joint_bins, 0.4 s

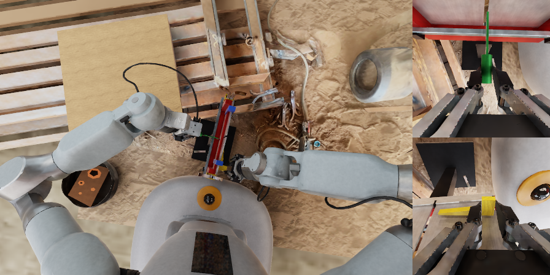R joints 37 49 -101 127 -101 39 -3, 229 -39 330, -9 33 -94, -99 11 13, 19. L joints 22 -38 25 -113 -1 41 68, 342 85 337, -4 -41 -91, -100 9 0, 16. Camera 258 37 1233, 8 1 -100, 13 -99 0

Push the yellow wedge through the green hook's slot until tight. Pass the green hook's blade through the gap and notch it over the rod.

128 128 128 128 128 128 128 0 125 124 130 130 131 128 130 0
